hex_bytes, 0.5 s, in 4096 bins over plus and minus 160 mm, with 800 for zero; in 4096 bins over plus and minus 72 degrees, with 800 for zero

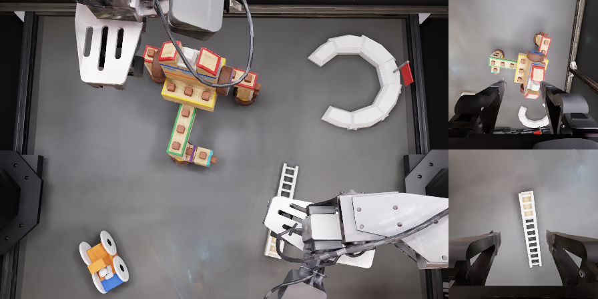R 125 557 -59, -7 97 -23, -93 2 37, 55. L -110 405 189, 8 100 4, 7 -5 100, 50. Camera 712, 0 99 14, 100 0 0

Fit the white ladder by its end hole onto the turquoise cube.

7368ADB5880B8A1734002AD96697347D679C700188
